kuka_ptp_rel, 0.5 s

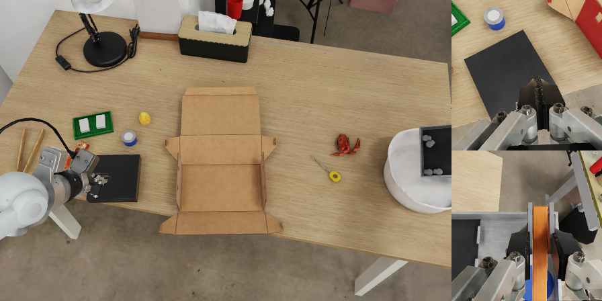R joints 63 38 -115 64 97 -27 10, 756 -594 256, 75 -38 -55, -7 -86 50, 20. L joints -87 -28 130 -110 -122 31 -14, 541 306 151, 54 -16 -83, -26 -96 2, 0. Camera 170 -43 1049, 48 7 -88, 15 -99 0

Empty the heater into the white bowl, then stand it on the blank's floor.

R: PTP_REL {A1 -0.62, A2 1.14, A3 -2.80, A4 1.27, A5 -8.12, A6 6.79, A7 6.77}
R: GRIP(0.0)
